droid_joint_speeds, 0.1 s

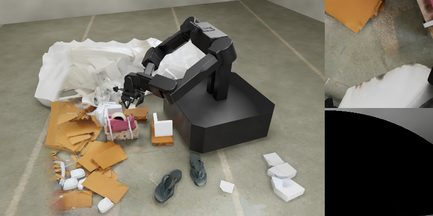R joints -41 30 74 -89 -36 -8 8, 492 -1 310, 65 70 -29, 76 -60 24, 69. L joints 64 -10 -83 74 54 30 -89, 512 29 320, 15 15 -98, -54 -82 -21, 73. Camera 810 1493 1309, -27 -78 -56, -94 33 0

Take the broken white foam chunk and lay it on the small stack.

[-0.01, -0.01, -0.01, 0.02, 0.00, 0.01, 0.00, 0.36, 0.07, -0.04, -0.01, 0.14, -0.03, 0.03, -0.10, 0.25]
